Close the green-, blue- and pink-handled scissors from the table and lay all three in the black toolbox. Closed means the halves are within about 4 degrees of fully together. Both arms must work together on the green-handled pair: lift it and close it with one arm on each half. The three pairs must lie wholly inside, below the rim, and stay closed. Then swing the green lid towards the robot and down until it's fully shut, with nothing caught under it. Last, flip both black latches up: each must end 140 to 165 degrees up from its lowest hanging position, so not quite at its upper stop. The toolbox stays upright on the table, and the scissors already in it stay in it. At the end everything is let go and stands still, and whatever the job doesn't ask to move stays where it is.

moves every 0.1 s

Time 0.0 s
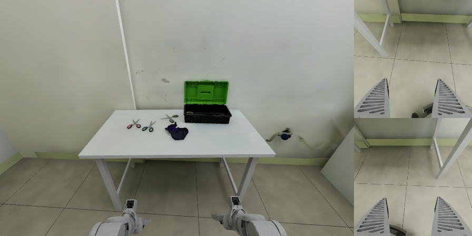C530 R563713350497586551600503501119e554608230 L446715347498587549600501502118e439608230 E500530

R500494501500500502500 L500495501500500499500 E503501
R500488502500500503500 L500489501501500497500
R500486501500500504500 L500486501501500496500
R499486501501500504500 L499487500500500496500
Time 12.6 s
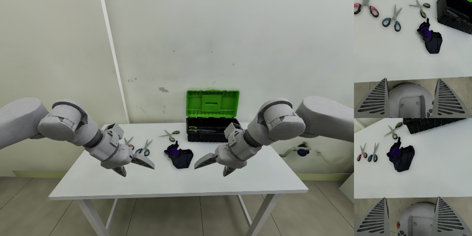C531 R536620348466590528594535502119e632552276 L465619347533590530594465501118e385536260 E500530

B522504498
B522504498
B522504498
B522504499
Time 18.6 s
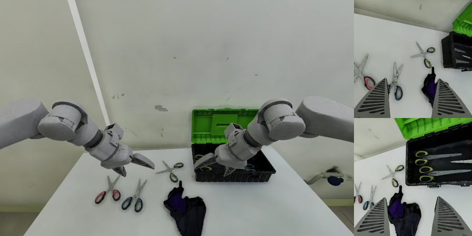C530 R529626352466590528594535502119e626558280 L459626351533590530594465500118e378543264 E500530

B522504498
B522504498
B522504498
B522504499
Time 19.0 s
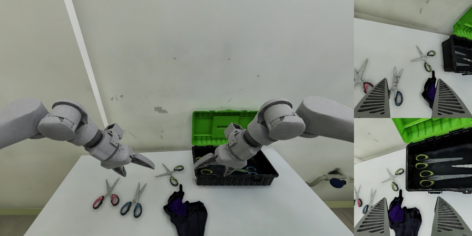C530 R531620349466590529594535500119e626553275 L461620350534590529594465499118e379537265 E500530

B522504499
B517503499
B513503499
B508502499
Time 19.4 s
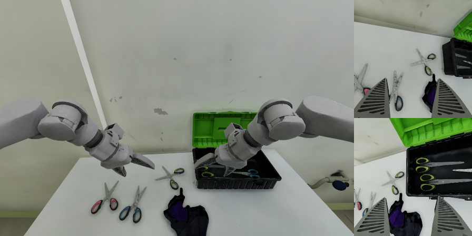C530 R532621353466590528594535501119e628553280 L461620353533590530594465500118e381537266 E500530

B505502499
hold
hold
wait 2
R496501505500495498487 L503503501500498500495
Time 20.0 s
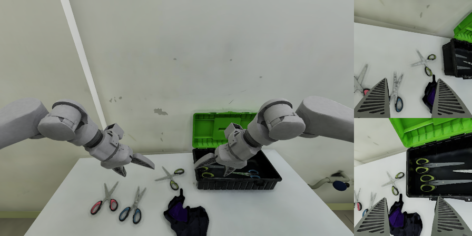C530 R532621353466590527594535502115e628553281 L462621352533590529594465500117e381537266 E500530

R493502509500490497487 L506505501499496500495
R491498515502488497494 L506504502500496499500
R495500510502492498500 L503498505501497499500
R494502508501492498487e493492516 L503501503500497500492
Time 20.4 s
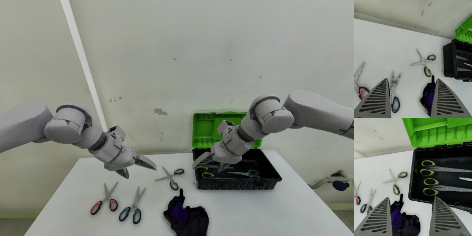C530 R529623355465591523594532514102e624553288 L464623352532590530593465505111e381537267 E500530

R492503510501489497487e490489521 L506504502500496500492
R491495519503487497494 L509503502500496499500
R494496512502492498500 L505502502
R494500508501492498487 L504501503500497499493
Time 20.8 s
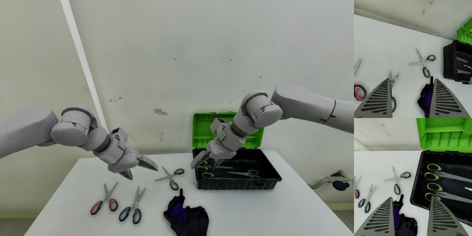C530 R526622359465592520592529527088e620551295 L466624352532590530593464509103e381537268 E500530

R493503510501489497487e488488520 L506503502500496499493
R491503511501487496494e485484524 L507504502500496500500
R494494513503492498500 L504502502
R493497511502491498487 L503498506501497500493
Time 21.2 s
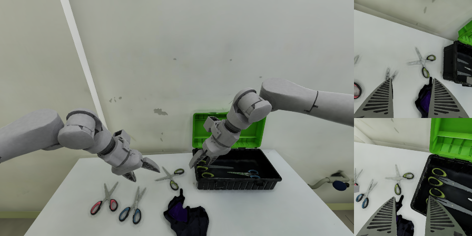C530 R523623363466593516588526540074e615547302 L469626351531590531592464513096e381537269 E500530

R493503510501489497487 L505502504500496499493
R491503511501487497494e480489521 L507502504500496499500
R494501507501492498500e488488514 L504502502
R495497510501492497487 L504499505501497500493
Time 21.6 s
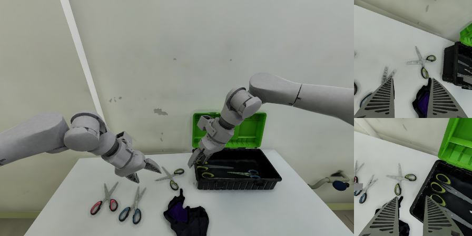C530 R520624366467593512582523552061e608545309 L471628351531590531591463517089e382537271 E500530

R493501511501489497487 L506502504500496500493
R491503511501487497494 L507501505501496499500
R493502506500492498500 L504496508502497499500
R494504504500492497487e485489511 L505501503500497499492
